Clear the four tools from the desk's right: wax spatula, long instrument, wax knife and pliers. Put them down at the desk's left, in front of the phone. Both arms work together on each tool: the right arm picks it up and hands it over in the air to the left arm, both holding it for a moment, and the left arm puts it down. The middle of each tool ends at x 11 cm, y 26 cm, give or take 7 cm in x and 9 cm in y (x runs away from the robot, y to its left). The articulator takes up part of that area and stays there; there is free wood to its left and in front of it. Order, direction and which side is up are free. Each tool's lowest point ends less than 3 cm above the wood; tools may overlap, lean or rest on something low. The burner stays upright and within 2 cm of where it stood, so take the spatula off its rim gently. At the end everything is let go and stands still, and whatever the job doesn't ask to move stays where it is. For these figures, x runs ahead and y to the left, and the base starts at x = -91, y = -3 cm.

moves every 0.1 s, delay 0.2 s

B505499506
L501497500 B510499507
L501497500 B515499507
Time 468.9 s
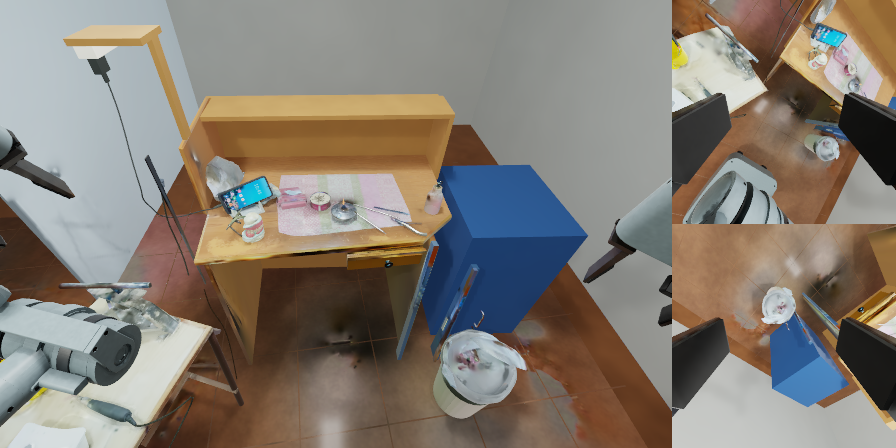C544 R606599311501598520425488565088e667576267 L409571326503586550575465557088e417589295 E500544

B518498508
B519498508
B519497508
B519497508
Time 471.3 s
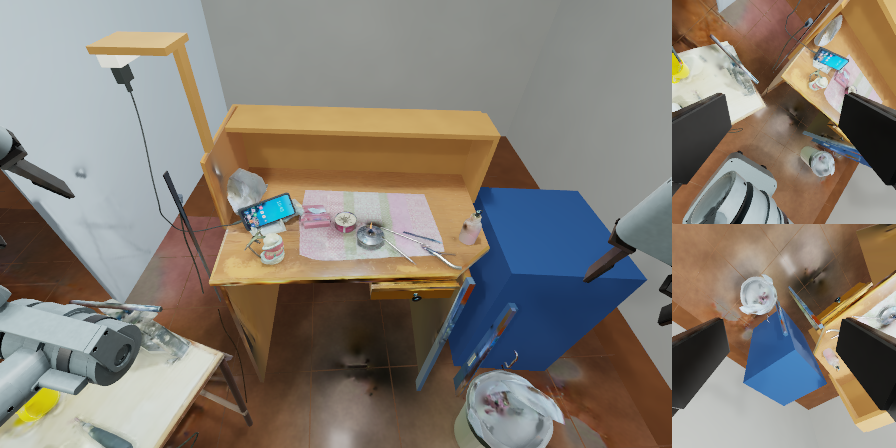C544 R605595315500598520423488563088e667572271 L407567325501586550573465558088e417585294 E500544

B519498508
B519498508
B519498508
B519498508
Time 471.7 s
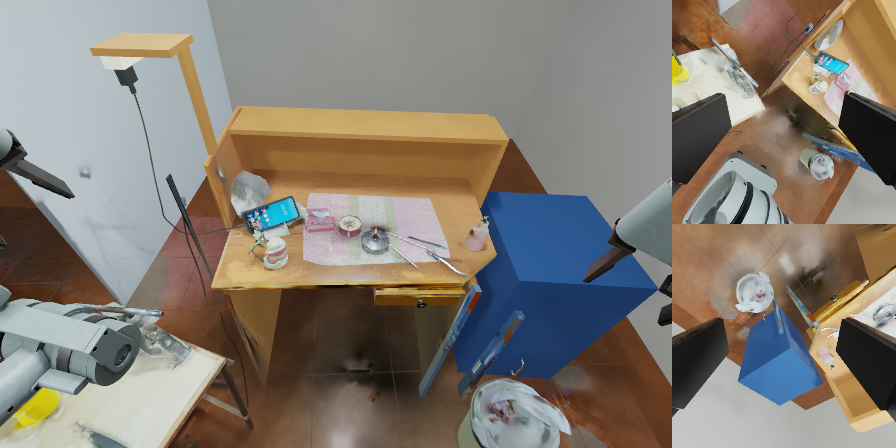C544 R605594313501598520424488564088e666571268 L407566324502586550574465558088e416584293 E500544

B519498508
B519498508
B519498508
B519498508
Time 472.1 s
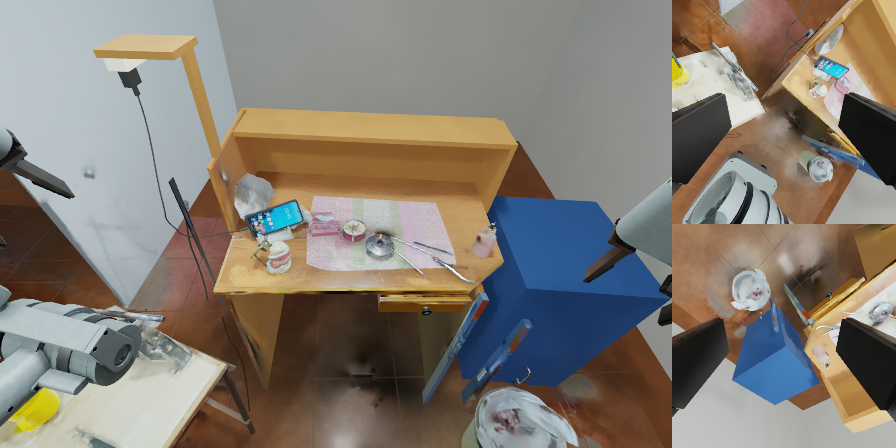C544 R601600315501598520424488564088e662577270 L403572327502586550574465558088e412590296 E500544

B519498509
B518498509
B518499508
B518499508
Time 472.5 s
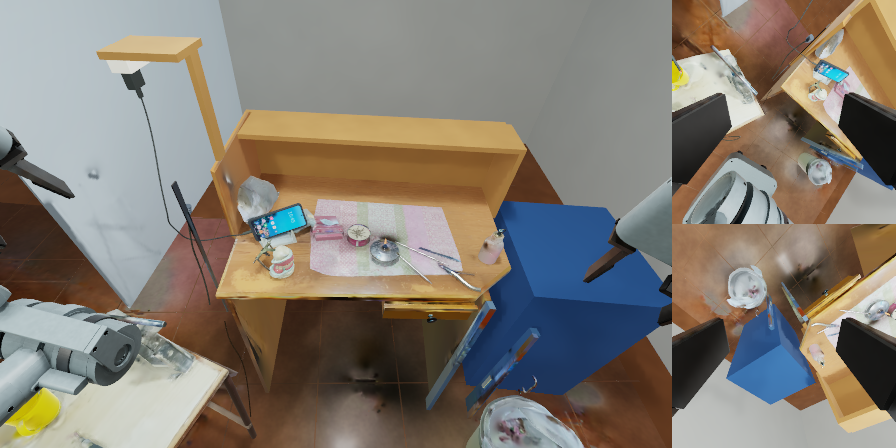C544 R600594313500598520423488563088e662571269 L402566323501586550573465558088e412584292 E500544

B519499508
B519499508
B519499508
B519499508
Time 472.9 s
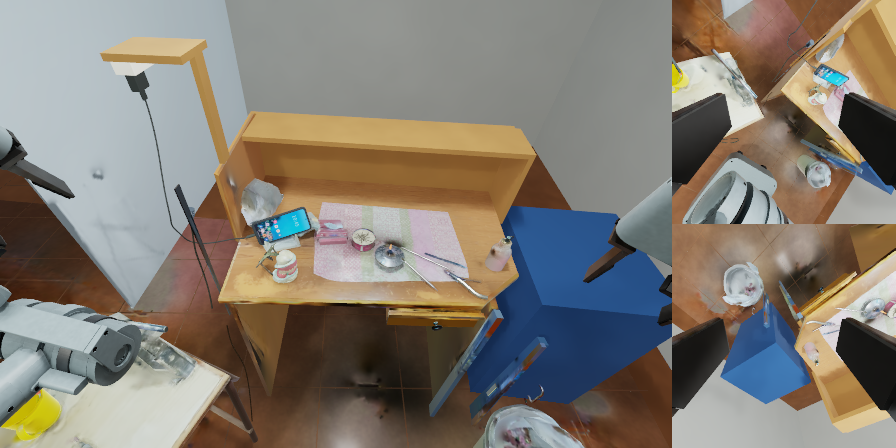C544 R602600315500598520423488563088e664577271 L404572324501586550573465559088e413590293 E500544

B519499508
B519499508
B519499508
B519500508
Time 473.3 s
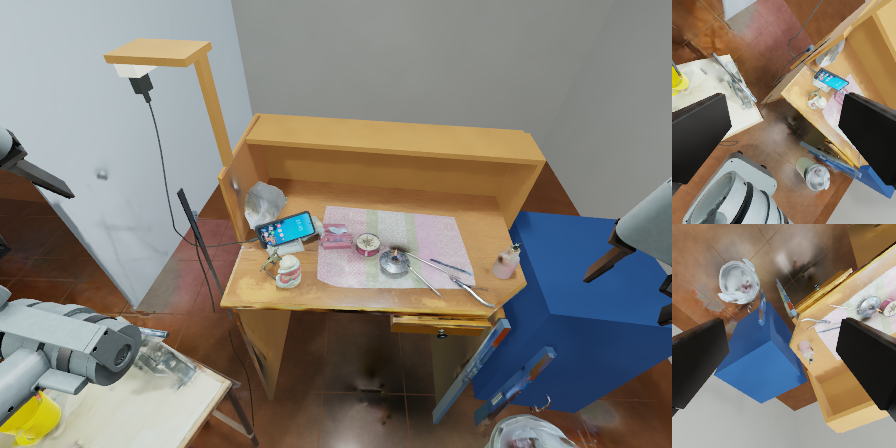C544 R599596315500598520424488563088e661573271 L401568325502586550573465558088e411586295 E500544

B519500509
B519500508
B519499508
B519499508
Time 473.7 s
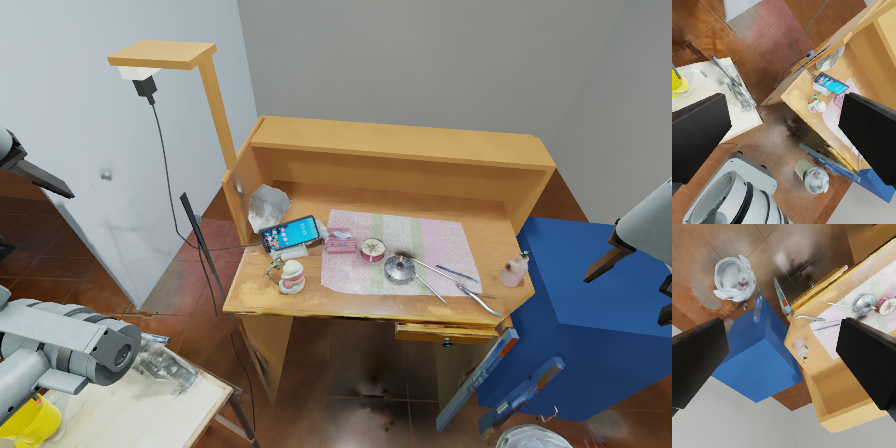C544 R602596316501598520424488563088e663574272 L403569327502586550573465558088e413587296 E500544

B519499508
B519499508
B519499509
B519499508
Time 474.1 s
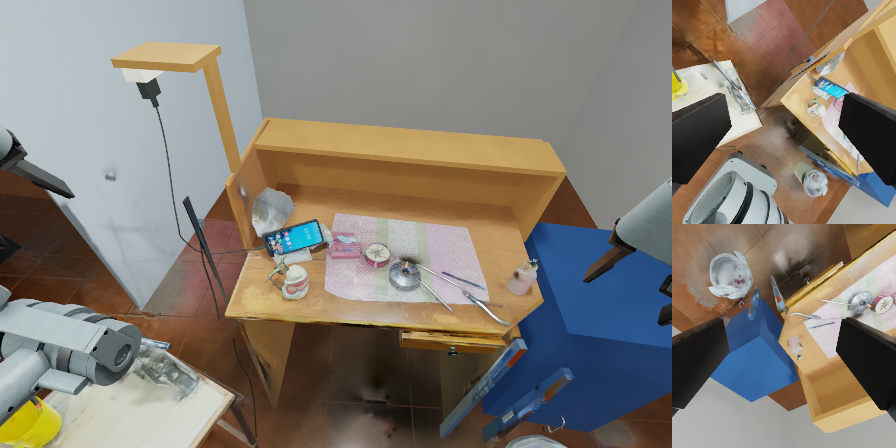C544 R604591315501598520424488563088e665568271 L406563326502586550573465558088e415581295 E500544

B519499508
B519500508
B519500508
B519500509
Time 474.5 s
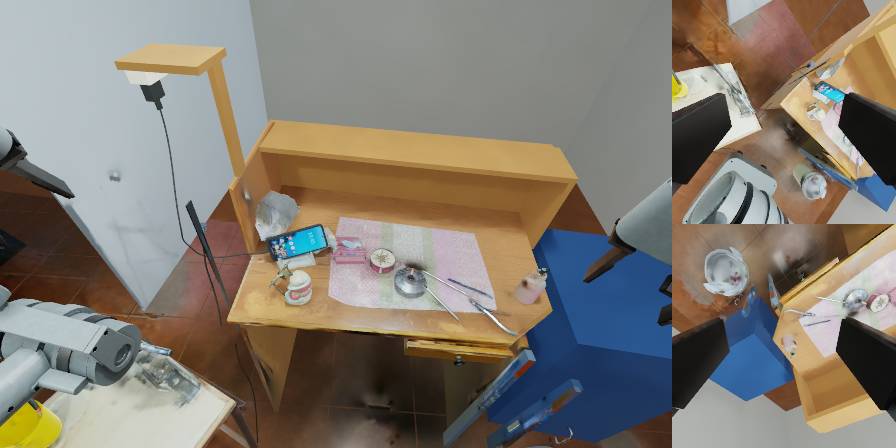C544 R604597315501598520424488564088e666574271 L406569327502586550574465558088e415587296 E500544

B519499509
B519499508
B519499508
B519499508
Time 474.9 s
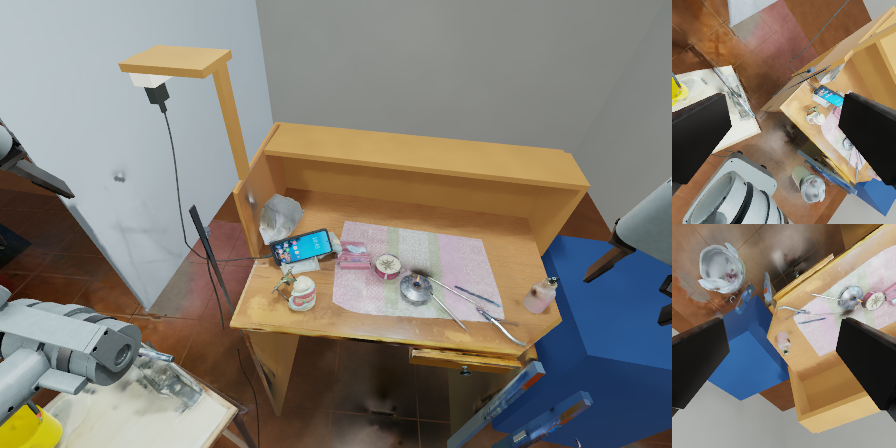C544 R600593313500598520423488563088e662571269 L402566323501586550573465558088e411584292 E500544

B519499508
B519499508
B519499508
B519499508
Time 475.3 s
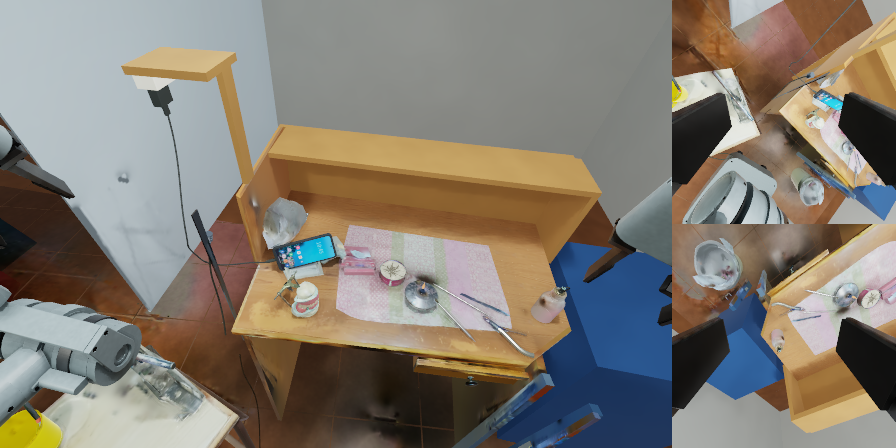C544 R601598316500598520423488563088e663575272 L403570325501586550573465559088e413588294 E500544

B519499508
B519500509
B519500509
B514500506
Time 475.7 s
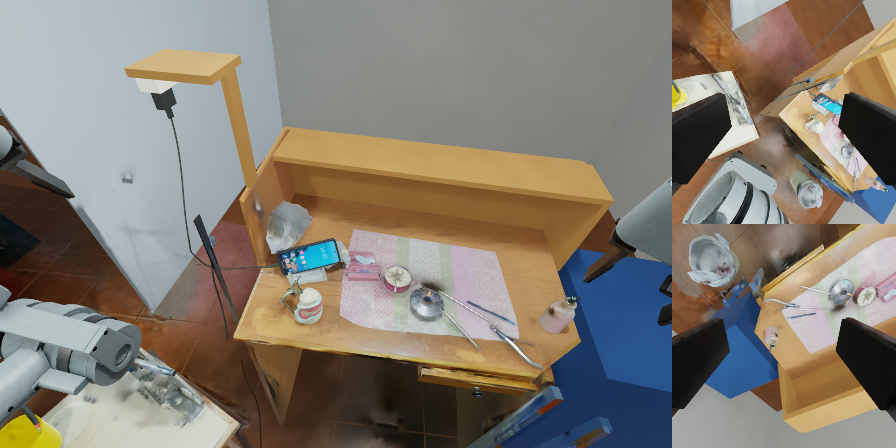C544 R599596314501598520424488564088e660573270 L401568325502586550574465558088e410586294 E500544

B509500504
hold
hold
hold
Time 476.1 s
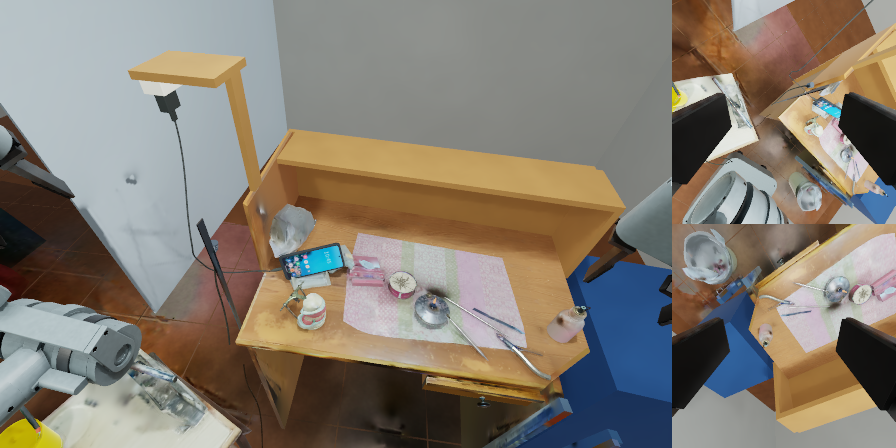C543 R601597314501598520424488564088e662574270 L403569326502586550574465558088e412587295 E500544

hold
L502499503501501501500e500500500
L506495510502505504500e499500500
L512491518504510507500e498499500
L520487525506514510500e498499500
L529485531507518513500e498498500
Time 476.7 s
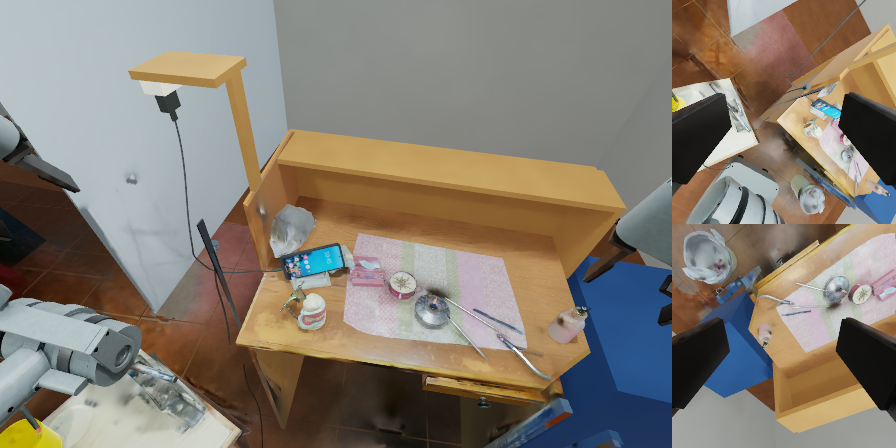C543 R601597314501598520424488564088e662574270 L406567330501584554579466550088e412587295 E500544

L540486535508522515500e497498500
L551488536508525516500e496498500
L562493534507528516500e496497501
L572502531506530516500e497497501
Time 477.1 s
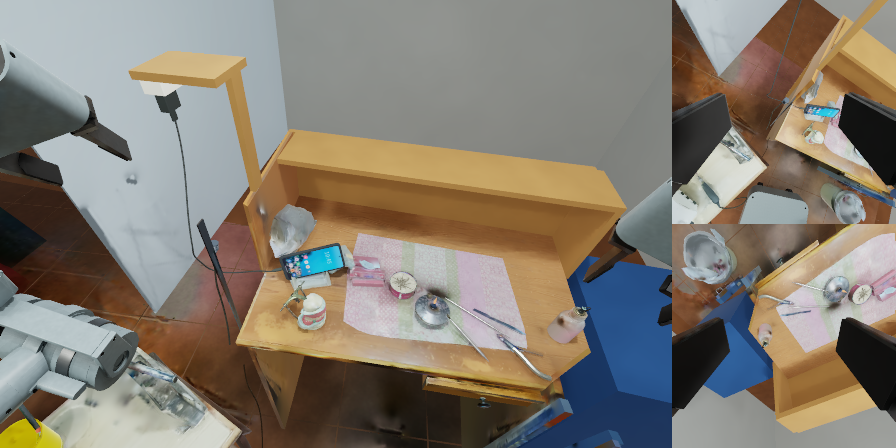C543 R601597314501598520424488564088e662574270 L420560344503577563595479522088e411586295 E500544

L581511526505532516500e497497500
L587522518503533515500e497497501
L588533510501532513500e497497501
L586544502499532511500e497498500
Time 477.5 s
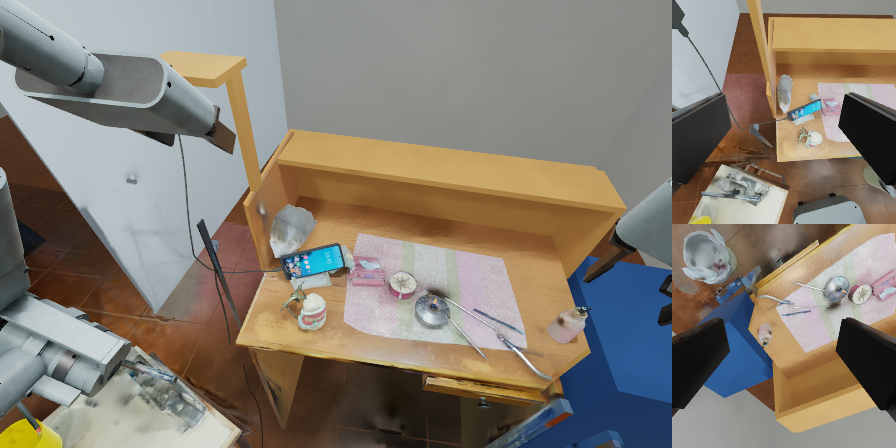C543 R601597314501598520424488564088e662574270 L460563357519573566594506466088e409585295 E500544

L581552494498531509500e497498500
L574557489496528506500e498499500
L565562484495525505500e499499500
L556562481494522503500e499499500
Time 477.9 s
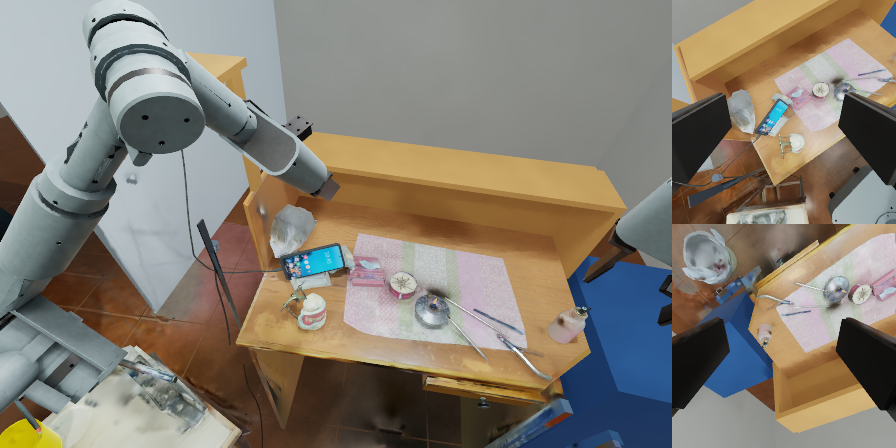C543 R601597314501598520424488564088e662574270 L498584355538578550566515426088e408584295 E500544

L547560481493519501500e499499500
L538556482494515500500e499499500
L530551484494512499500e499500500
L524544486495510498500e499500500
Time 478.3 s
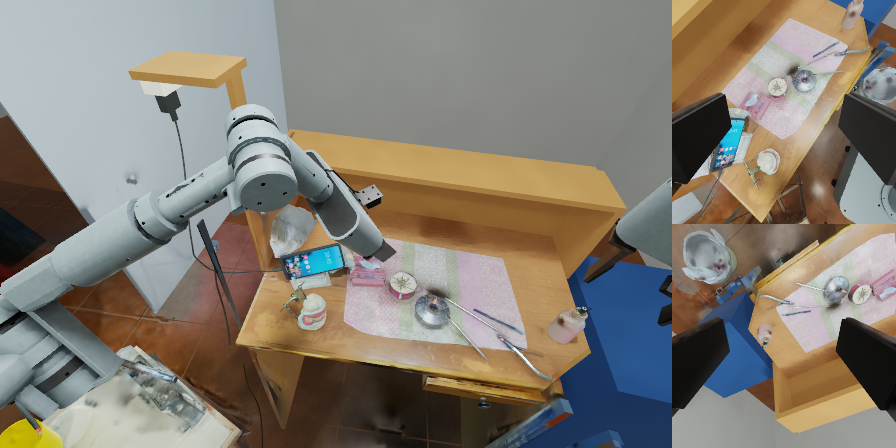C543 R601597314501598520424488564088e662574270 L518606348548582531542510410088e408583295 E500544

L517538490496507498500e499500500
L511530493496504499500e500501500
L507521496498503499500e501501500
L504512498e499500500
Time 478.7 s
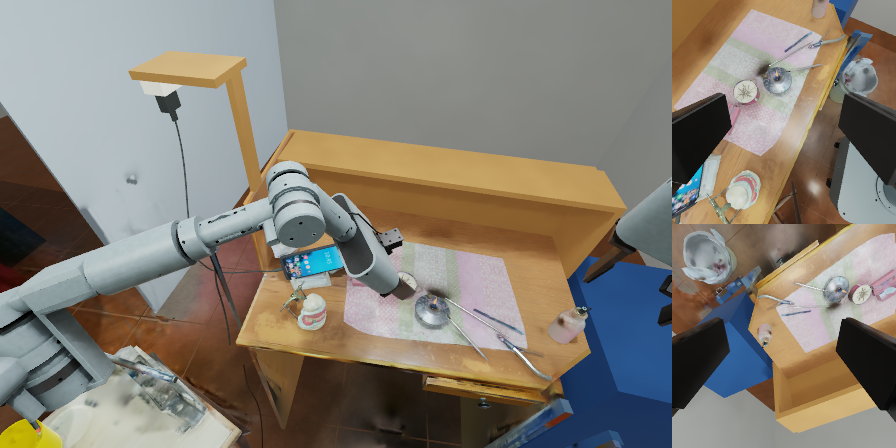C543 R601597314501598520424488564088e662574270 L529626342554582518529501404088e407583295 E500544

L500505499e500500500
hold
hold
hold
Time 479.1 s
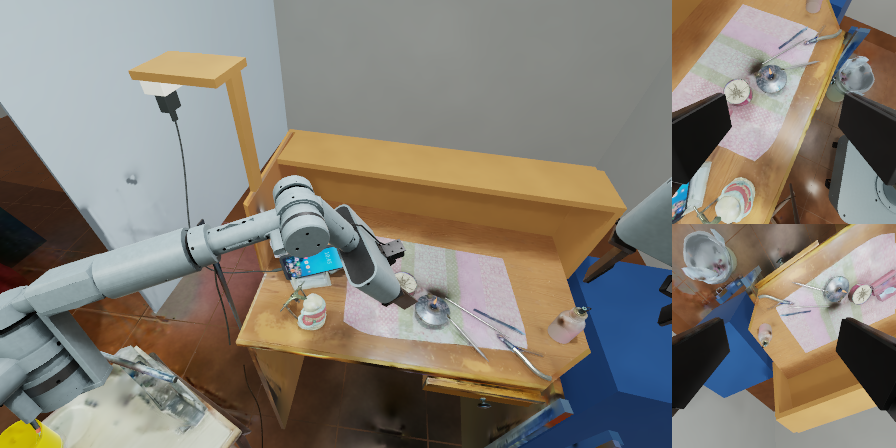C543 R601597314501598520424488564088e662574270 L530629341555582516527501404088e407583295 E500544

hold
R498502502499501501500e500500500
R492509506497506504500e499501501
R484519512494511507500e497501502
R479530518492516508500e495501503
R477540522490522508500e494501504
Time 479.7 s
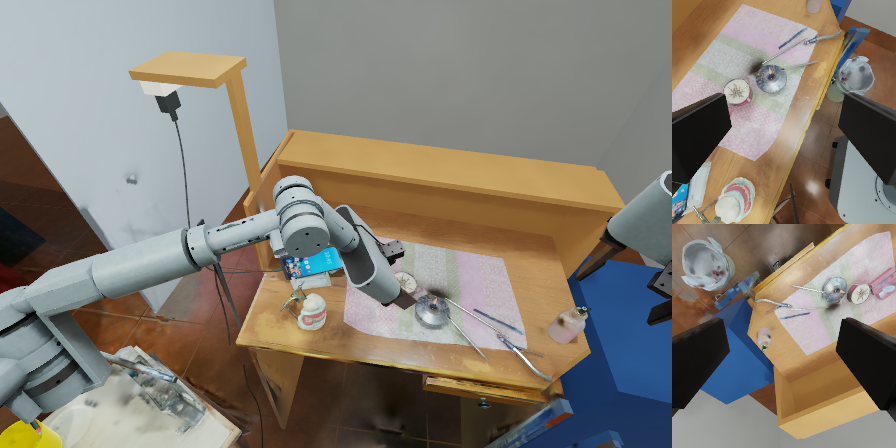C543 R597601317496599516430486570088e662575270 L530629341555582516527501404088e407583295 E500544

R478550525488526508500e493501505
R484559527488530506500e493501505
R492568527488533503500e494500505
R503575526489535501500e494499505
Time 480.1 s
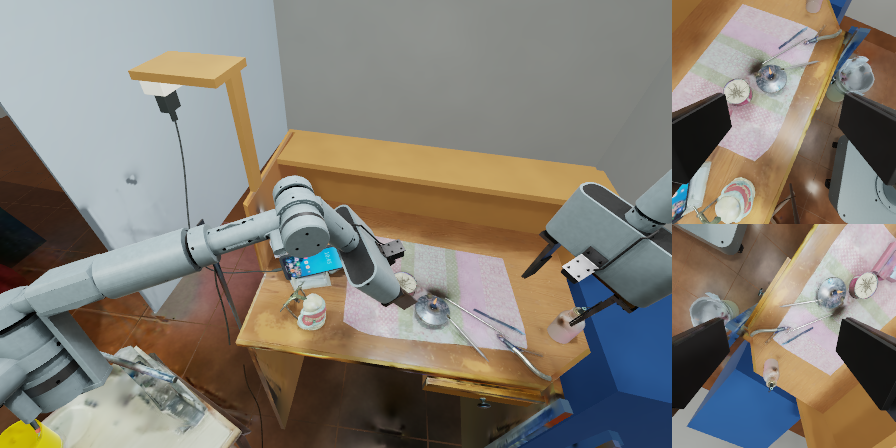C543 R588619327487599504460491591088e659575272 L530629341555582516527501404088e407583295 E500544

R516576525492535497500e495498505
R528574523494534494500e494497506
R536568520497531493500e495497505
R541558517499527492500e496497504
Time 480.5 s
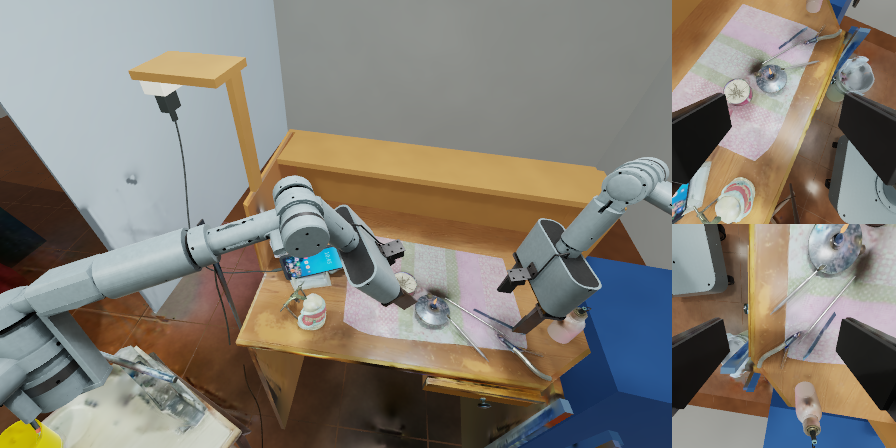C543 R593655341488599497521505598088e657575274 L530629341555582516528501404088e407583295 E500544

R540546514500522493500e496497504
R533532510501515494500e497498503
R520517505501509496500e499499502
R506506501500503499500e499499501
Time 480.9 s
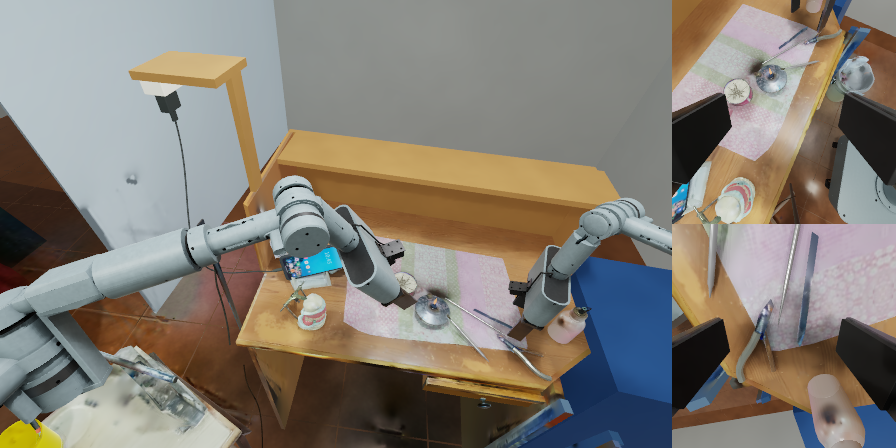C543 R608675347497600500551502586088e655574276 L530629341555582516527501404088e407583295 E500544

R502501500
hold
hold
hold
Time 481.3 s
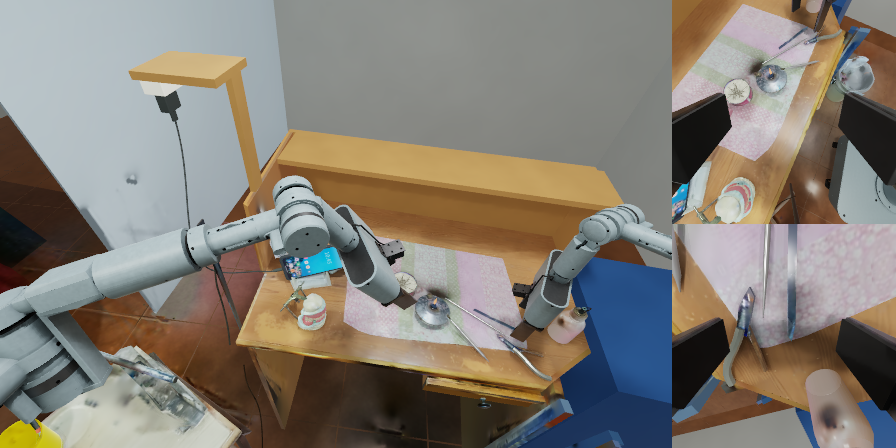C543 R611678348499600500556501583088e655573276 L530629341555582516527501404088e407583295 E500544

R500500500500500500460 L500500500499500500460
R500500500500500500460 L500500500499500500460
R500500501500500500460 L500500500500500500474
R500500500500500500473 L501499500500500500491
R500500500500500500489
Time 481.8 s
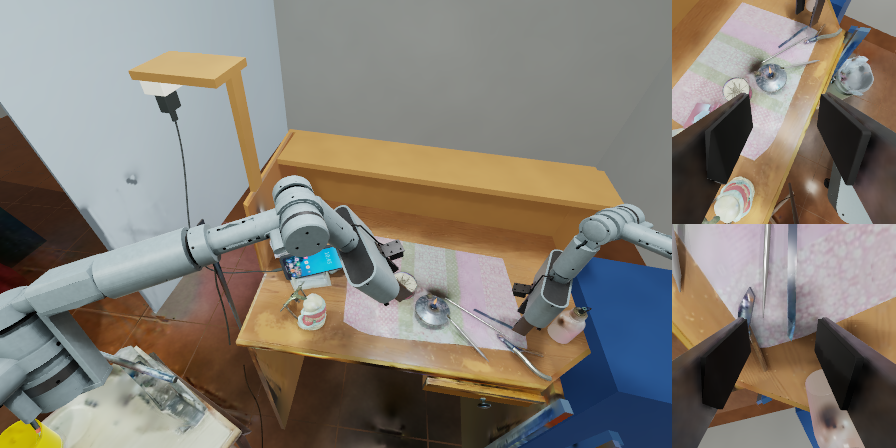C543 R611678348499600500556501583037e655573276 L530629341555582516528500404048e407583295 E500544

hold
hold
hold
hold
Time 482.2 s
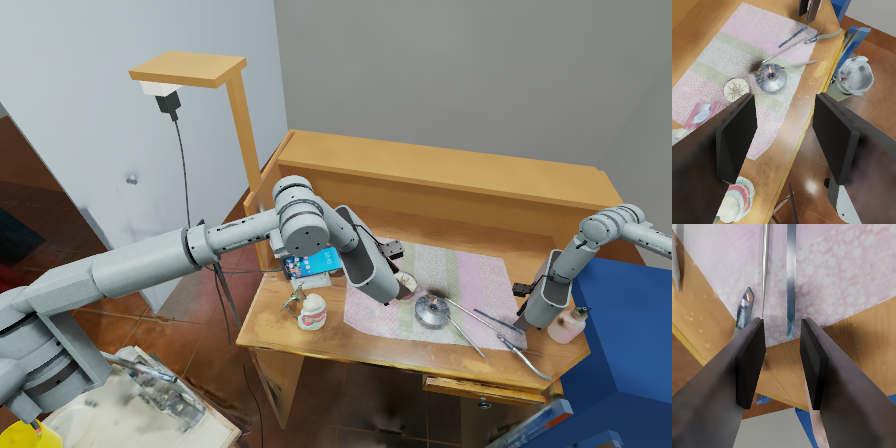C543 R611678349499600500556501583027e655574276 L530629342555582516528500404045e407583295 E500544

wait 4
R501507502e498505500
R503521505500501500500e493515501
R503523505e492517500
R502512500e496508500
R500503500
hold
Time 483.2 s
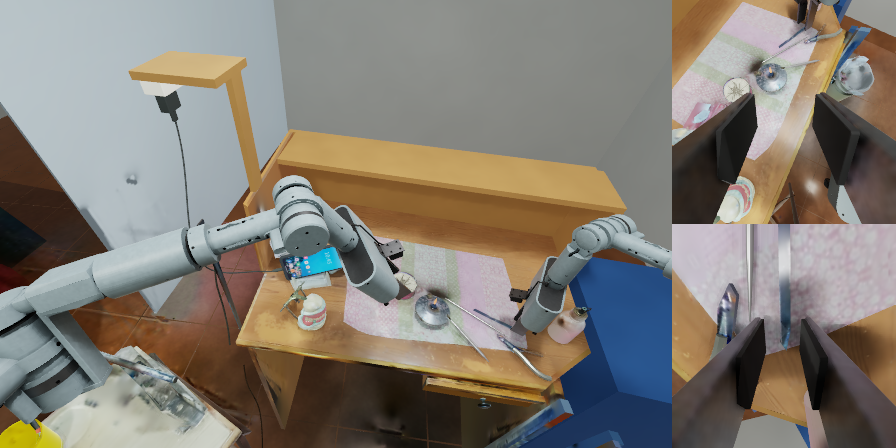C543 R613685350499600500557501582027e652578277 L530629342555582516528500404045e407583295 E500544

hold
hold
R500501500500501500495
R500502500500501500495
R500502500
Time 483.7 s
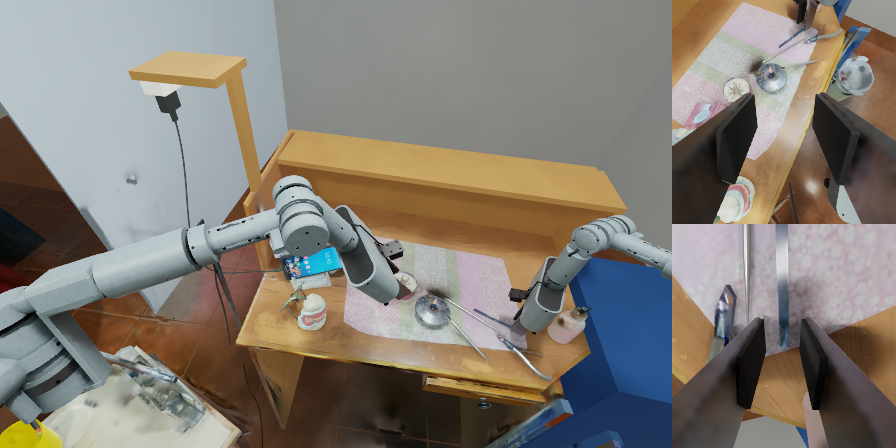C543 R613685350499600500557501582025e652578277 L530629342555582516528500404045e407583295 E500544

R500502500
R500502500
hold
R500502500
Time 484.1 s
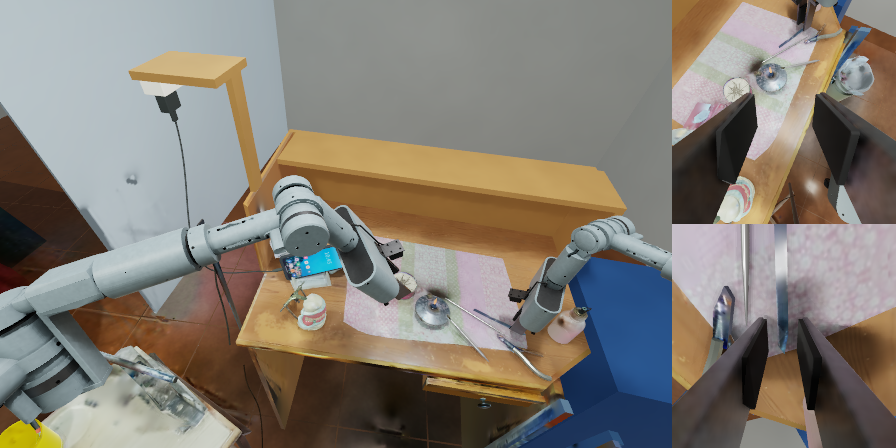C543 R613686350499600500557501582023e652579277 L530629342555582516528500404045e407583295 E500544

R500503500
R500503500
R500502500
R500502499
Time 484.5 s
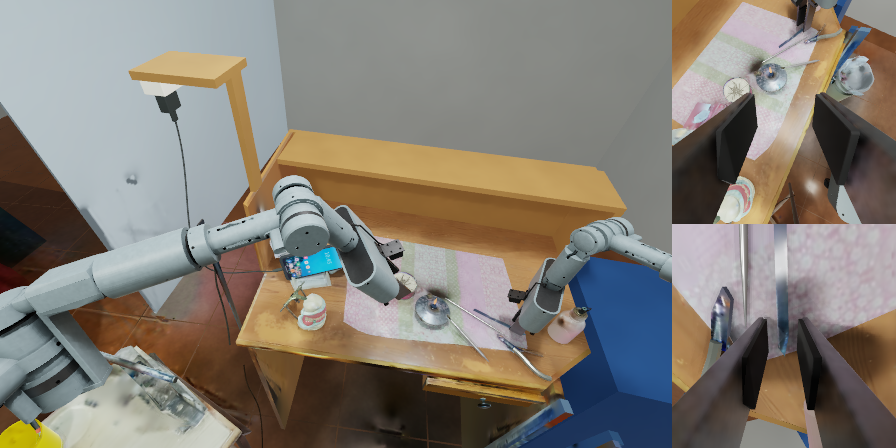C543 R613686350499600500557501582023e652579277 L530629342555582516528500404045e407583295 E500544

hold
R500502500
R499502501
R500502500
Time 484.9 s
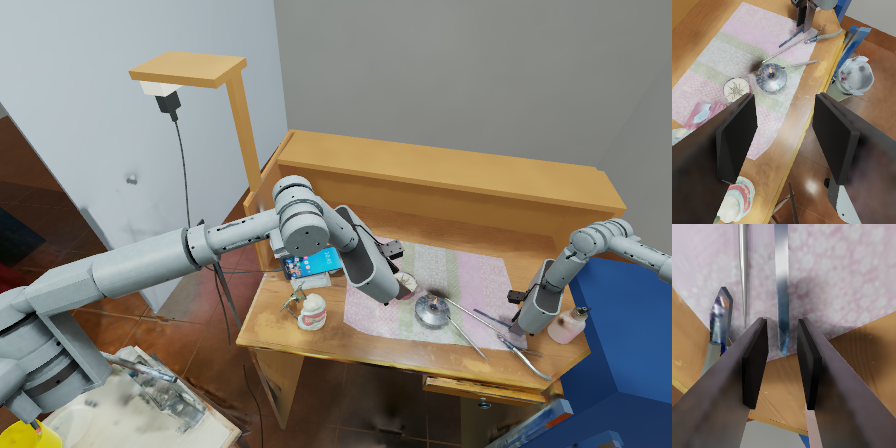C543 R613687350499600500557501582023e651579277 L530629342555582516528500404045e407583295 E500544

R500503500
R500503500
hold
R500501500
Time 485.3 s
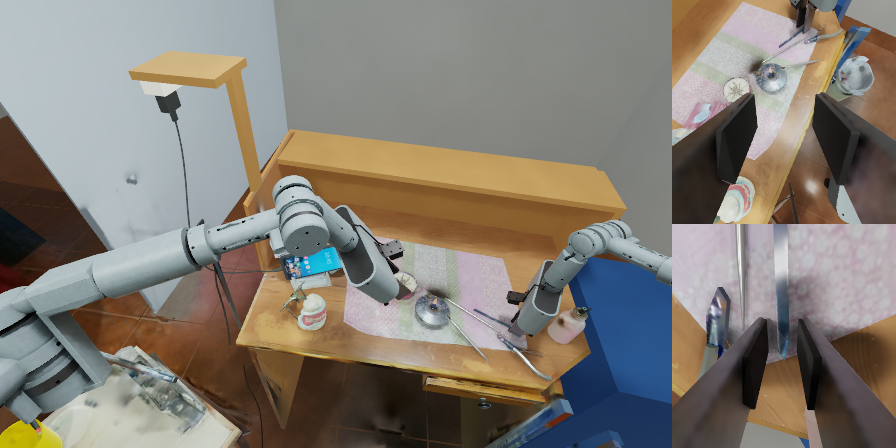C543 R613688350499600500557501582023e651580277 L530629342555582516528500404045e407583295 E500544

R500502500
R500503500
R500503500
R500502500
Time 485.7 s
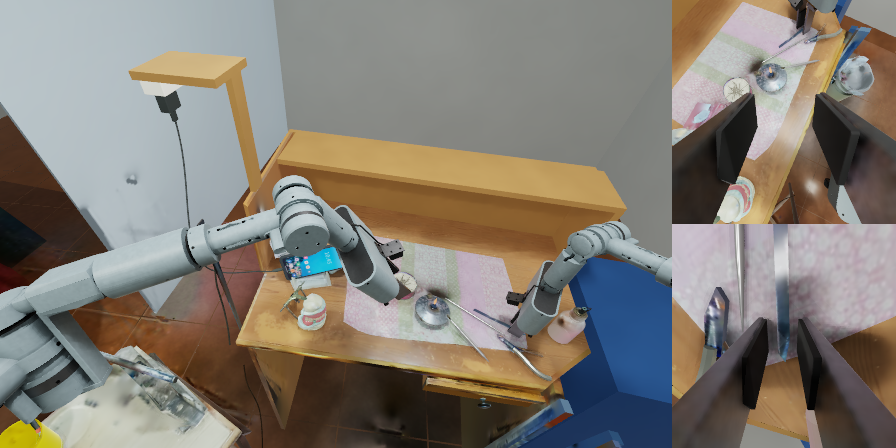C543 R613689350499600500557501582023e651580277 L530629342555582516528500404045e407583295 E500544

hold
R500502500
R500503500
R500502500
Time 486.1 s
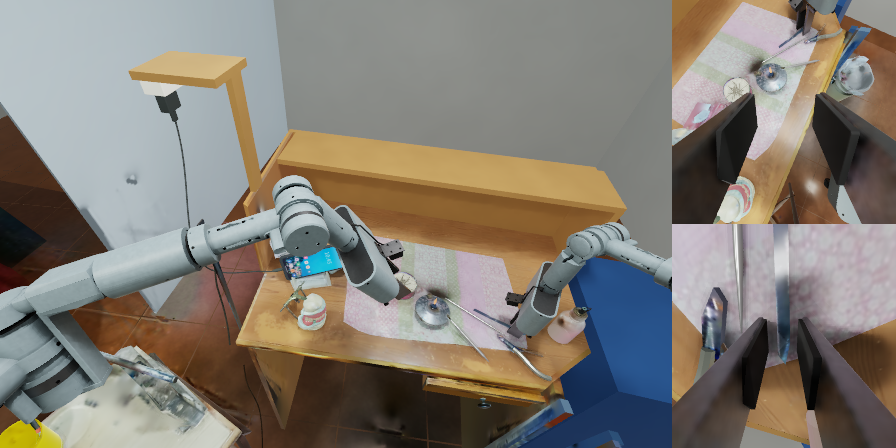C543 R613690350499600500557501582023e651580277 L530629342555582516528500404045e407583295 E500544

R500500500
hold
R500500500
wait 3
R500500500500500500477
R500500500500500500477
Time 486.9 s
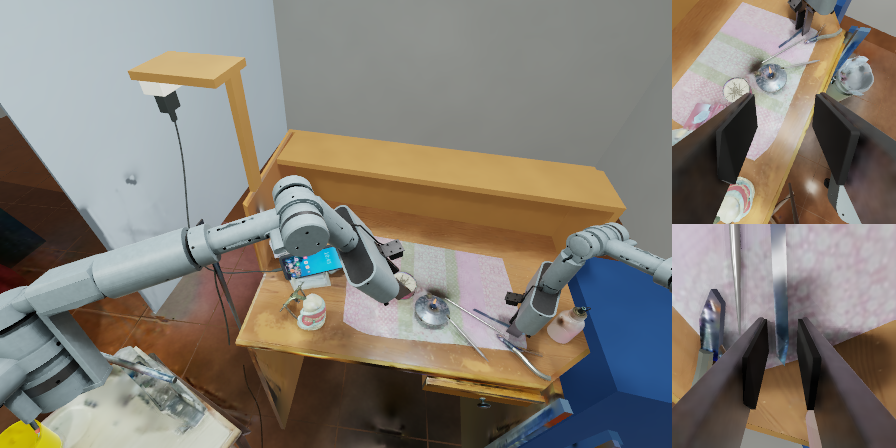C543 R612690350499600500558501582022e651580277 L530629342555582516528500404045e407583295 E500544

R492478500500496500491
R483456500500492500491
R470456501501488500491
R462463501501484500491
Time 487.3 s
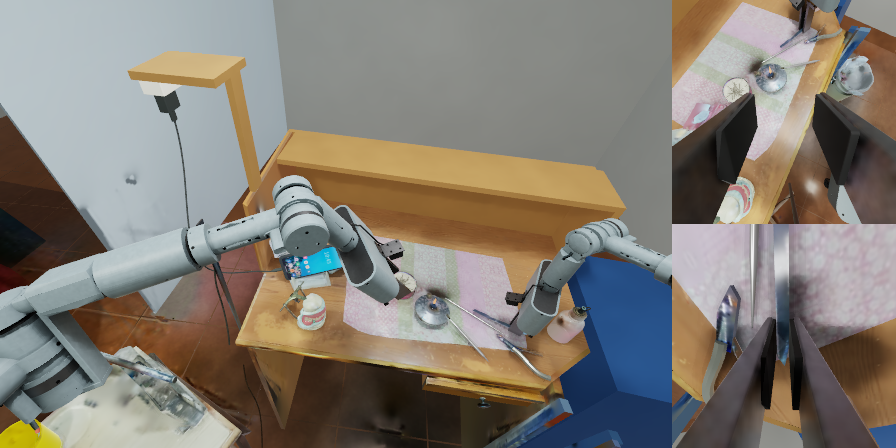C543 R610684349499600499554501584009e651578278 L530629342555582516528500404045e407583295 E500544

R457467500500483500491
R454469500500483500491
R454469500500483500491
R454469500501483500491
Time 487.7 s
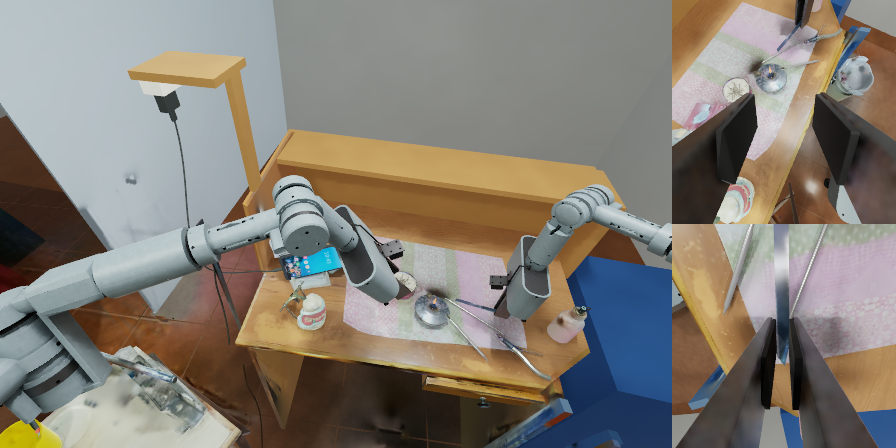C543 R594668350499600500533500594009e647572283 L530629342555582516528500404045e407583295 E500544

R453469500501483501491
R453469499500483501491
R453469499500483500491
R453469500501483500491
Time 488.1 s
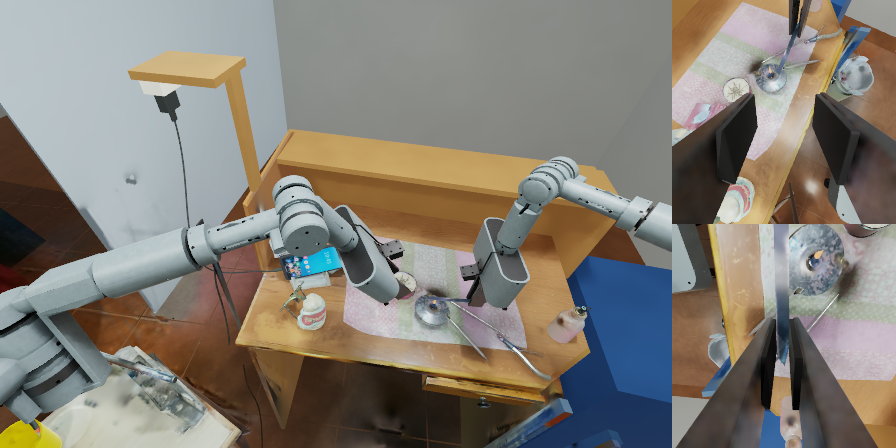C543 R572653348499600499504501600009e636566290 L530629342555582516528500404045e407583295 E500544

R453469500501483500491
R454469499500483500491
R461463497500489500491
R468457495500496500491
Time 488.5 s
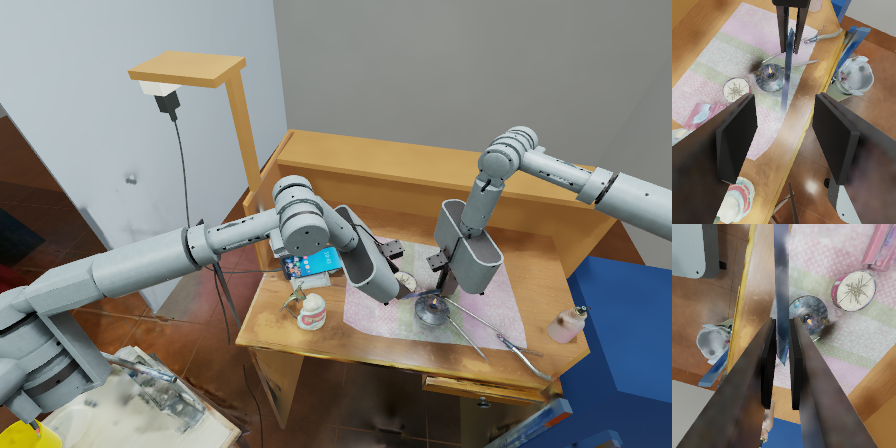C543 R554642348500600500480500598009e625561296 L530629342555582516528500404045e407583295 E500544

R483474498
R495494500
hold
hold
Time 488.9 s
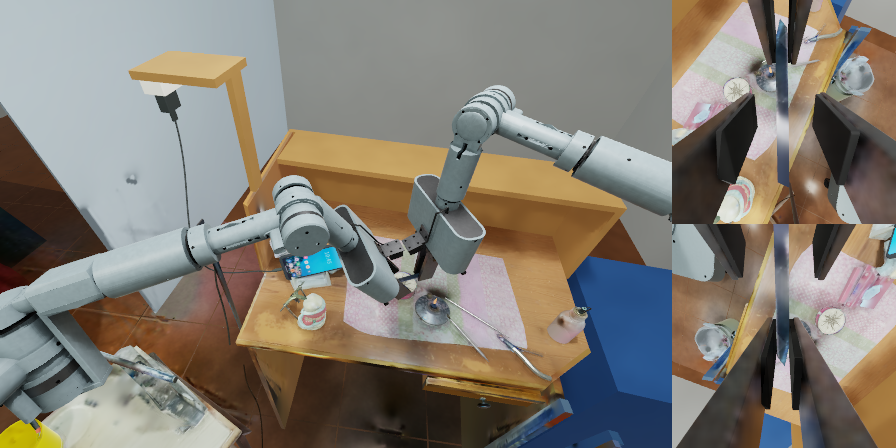C543 R542628346499600500472500596009e616555299 L530629342555582516528500404045e407583295 E500544

hold
L500500500500500500460
L499500500500500500460
L500500500500500500474
L500500500500500500492
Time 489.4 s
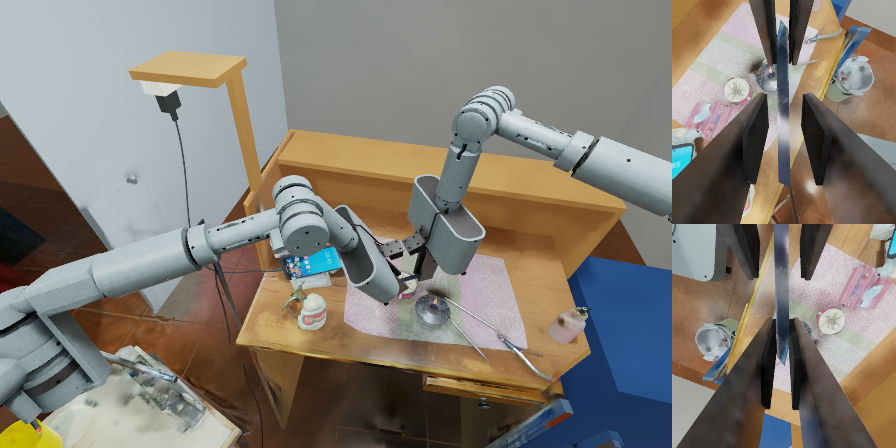C543 R542628346499600500472500596009e616555299 L530629342555582516528500404017e407583295 E500544

L500500500500500500493
L500500500500500500493
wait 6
R500500501500500500523
R500500501500500500523
R500500500500500500511
hold
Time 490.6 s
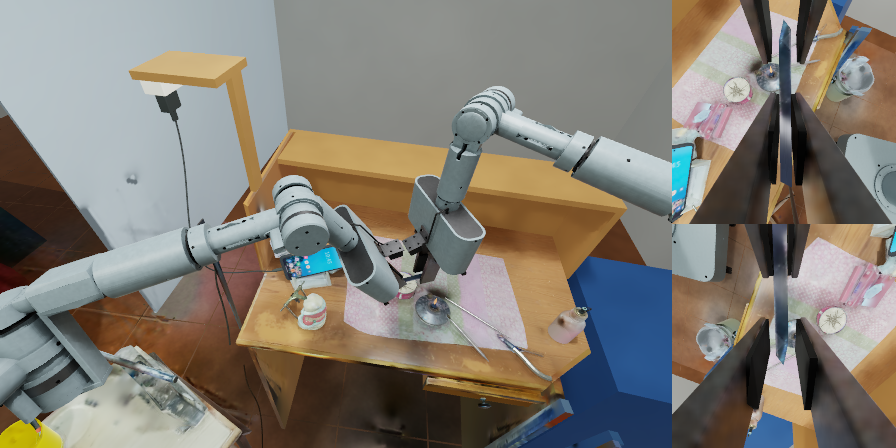C543 R542628346499600500473500596026e616555299 L530629342555582516528500404008e407583295 E500544

hold
hold
R510489503500500500512
R521478506500500500512
R514485505
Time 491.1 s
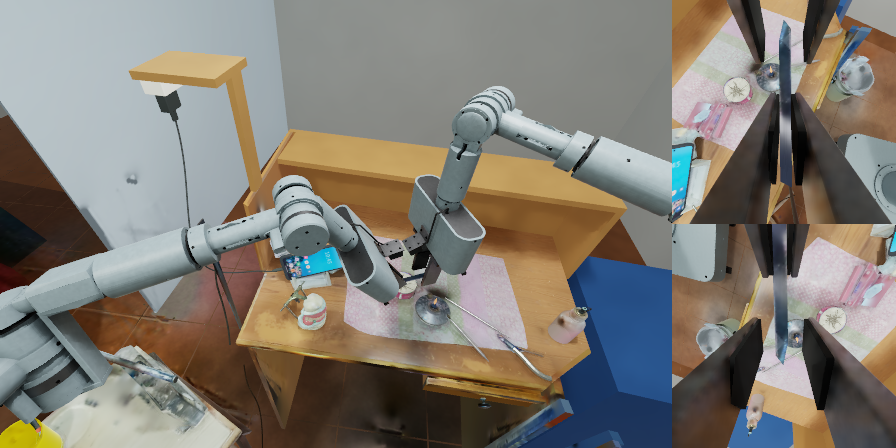C543 R543628346499600499473500596036e617554299 L529629342555582516528500404008e407583295 E500544

R503496502
hold
hold
hold
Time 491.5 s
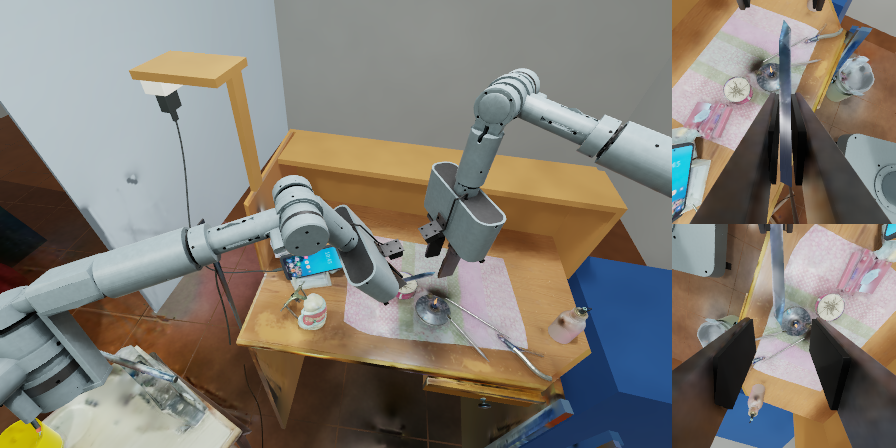C543 R549623349499600500474500597043e620552298 L529629342555582516528500404008e407584295 E500544

L496503502500498500493e497502499
L485510507499495501493e489507498
L470519512498490502493e481512496
L457527516498485502493e471517492
L446534518498482502493e464520489
L437539517498479503493e460522485
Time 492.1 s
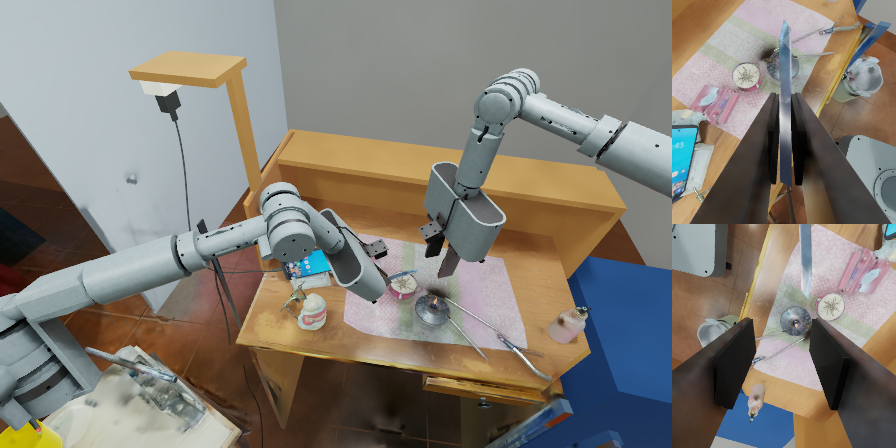C543 R549623348499600500474500597043e620552298 L518636347551583522542499409008e399588293 E500544

L430541514498477503493e457523482
L427540509498477502493e455522478
L426538504499477502493e455520475
L429535500499478502493e457517474
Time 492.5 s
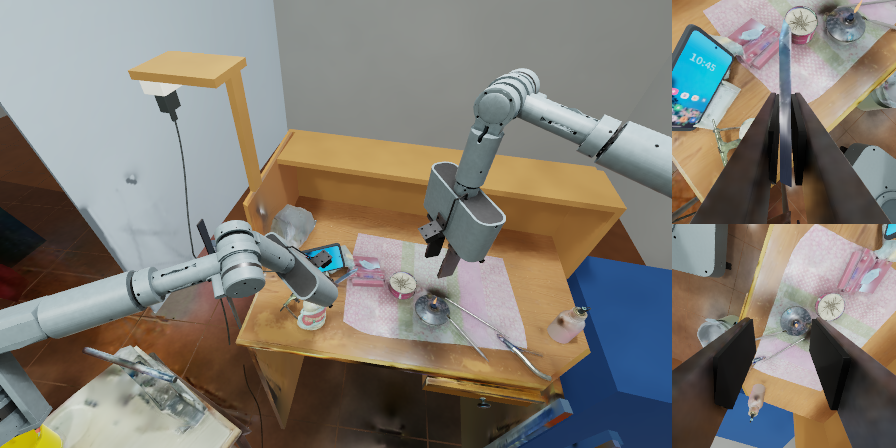C543 R549623348499600500474500597043e620552298 L493651353540585534567498426008e384596287 E500544

L435530496500481501493e461514474
L442524494501483500493e464511474
L452520492500486500493e471507478
L465514493500490501493e480505484
